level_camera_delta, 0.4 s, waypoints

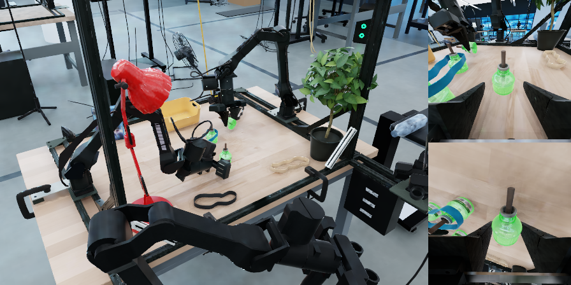R 61 739 1331, 8 93 -35, 67 21 71, 46. L 18 754 1086, 64 28 71, 74 1 -67, 68. Camera 784, 0 53 85, 100 1 0

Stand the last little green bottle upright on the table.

R510499467516478544490 L479489473498503502512
